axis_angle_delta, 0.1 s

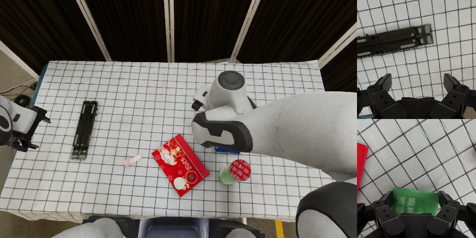R 459 -127 62, 1 1 -100, 86 -51 0, 74. L 336 478 166, 0 0 -100, -99 16 0, 85. Camera 160 -14 838, 36 3 -93, 7 -100 0

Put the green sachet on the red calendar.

right position: -7.3 4.3 0.7; rotation: -0.07 0.12 -0.99 8.5; gripper: 3.5
left position: 0.0 0.0 0.0; rotation: -0.05 0.46 -0.89 0.1; gripper: 8.5
